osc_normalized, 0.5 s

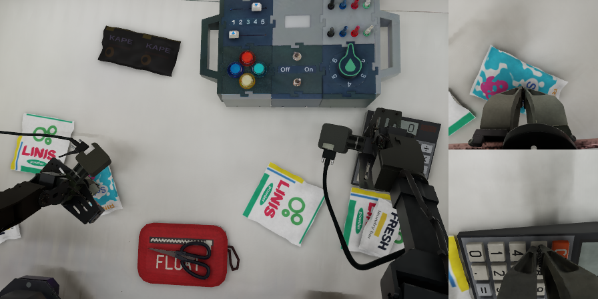R 383 -381 34, 11 -3 -99, 97 -20 11, 0. L 281 209 33, 5 -4 -100, -70 -71 -1, 0. Camera 297 -187 860, 9 13 -99, 4 -99 -13

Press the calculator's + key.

[0.054, -0.190, 0.142, -0.051, -0.141, 0.003, 1.00, 0.000, 0.000, 0.000, 0.000, 0.000, 0.000, 1.00]
